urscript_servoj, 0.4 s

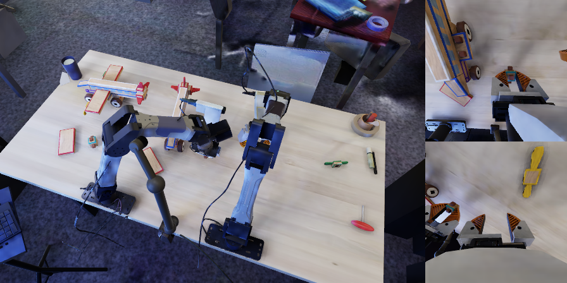R joints -1 126 105 -79 -16 -32, 381 -212 51, -16 26 -95, 46 -83 -31, 71. L joints -51 114 84 -50 -16 -50, 294 -45 48, 32 4 -95, 0 -100 -4, 31. Camera -246 -248 1037, 51 17 -85, 32 -95 0
servoj([-0.0261, 2.2064, 1.8320, -1.3711, -0.2745, -0.5578]) # right
rq_move(66) # right
servoj([-0.8964, 1.9854, 1.4673, -0.8763, -0.2783, -0.8763]) # left
rq_move(173) # left

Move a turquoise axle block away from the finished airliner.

rq_move(64) # right
servoj([-0.9126, 2.0095, 1.4230, -0.7732, -0.2566, -0.8685]) # left
rq_move(255) # left
